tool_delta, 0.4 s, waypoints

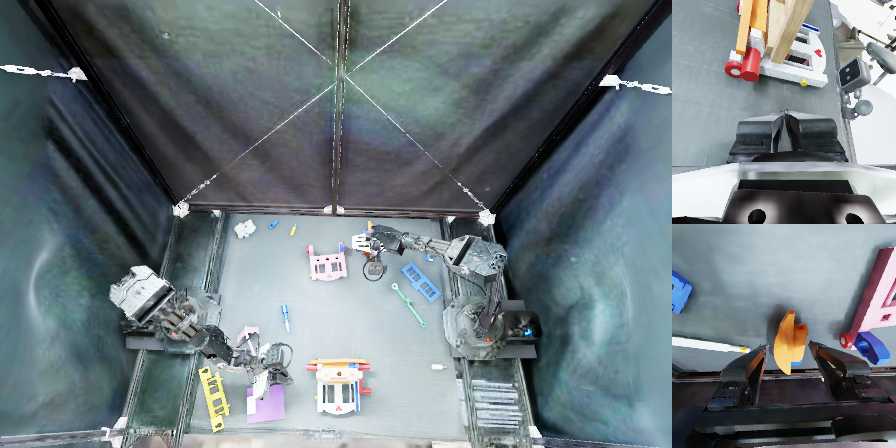R 155 1181 540, 0 97 23, -100 0 1, 60. L -109 1161 89, 77 60 -22, 0 -35 -94, 0. Camera 1215, 2 88 47, 100 -2 0

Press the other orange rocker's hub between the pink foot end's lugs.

R507502496500498500501 L500500500
